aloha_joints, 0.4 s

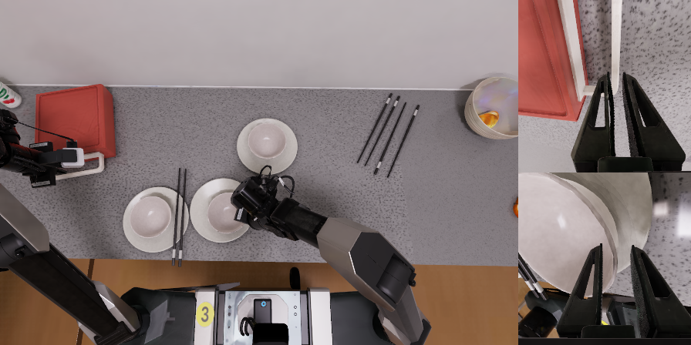R joints 53 123 -86 27 4 68, 256 41 60, 9 37 -93, -24 -89 -38, 21. L joints 29 125 -112 64 -5 109, 371 524 114, 15 3 -99, -97 -18 -15, 13. Camera 151 11 843, 28 0 -96, 1 -100 1
[0.514, 2.187, -1.963, 1.121, -0.089, 1.908, 0.14, 0.927, 2.154, -1.506, 0.477, 0.078, 1.194, 0.22]

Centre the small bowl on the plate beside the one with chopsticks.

[0.516, 2.188, -1.963, 1.120, -0.089, 1.901, 0.36, 0.927, 2.154, -1.506, 0.478, 0.079, 1.189, 0.00]
